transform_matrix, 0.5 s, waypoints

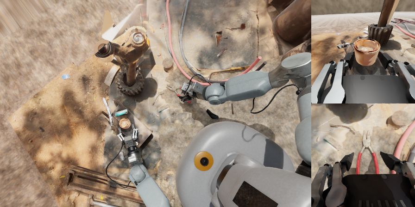R 385 -272 54, 48 10 -87, 15 -99 -3, 74. L 558 69 99, 73 -60 -32, -64 -76 -4, 63. Camera 419 -48 1307, 4 -6 -100, -84 -54 0
right matrix: 0.863 0.151 0.482 0.385 0.117 -0.988 0.100 -0.272 0.492 -0.030 -0.870 0.054; gripper: 0.074
left matrix: 0.219 -0.644 0.733 0.558 -0.239 -0.764 -0.599 0.069 0.946 -0.044 -0.321 0.099; gripper: 0.063

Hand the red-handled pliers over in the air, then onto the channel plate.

right matrix: 0.862 0.157 0.483 0.398 0.122 -0.987 0.102 -0.270 0.492 -0.029 -0.870 0.019; gripper: 0.075
left matrix: 0.220 -0.646 0.731 0.534 -0.241 -0.762 -0.601 0.087 0.945 -0.043 -0.323 0.116; gripper: 0.078
